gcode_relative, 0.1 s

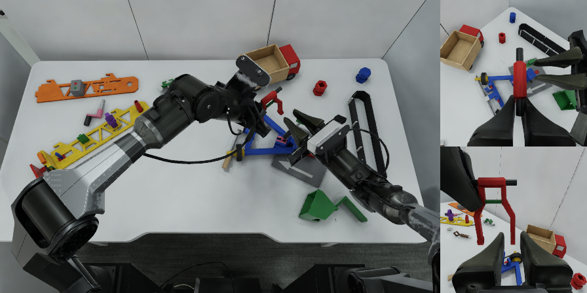R 341 -151 231, 79 61 -10, 61 -77 17, 20. L 338 -73 262, 32 -55 -77, -78 -61 11, 8. Camera 2 -3 847, 40 2 -92, 1 -100 -2

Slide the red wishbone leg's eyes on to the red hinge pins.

T1 G91 G1 X4.9 Y-9.1 Z3.0 A-2.7 B-0.3 C-2.8 S61.2
T2 G91 G1 X0.0 Y0.0 Z0.0 A0.0 B0.0 C0.0 S0.0
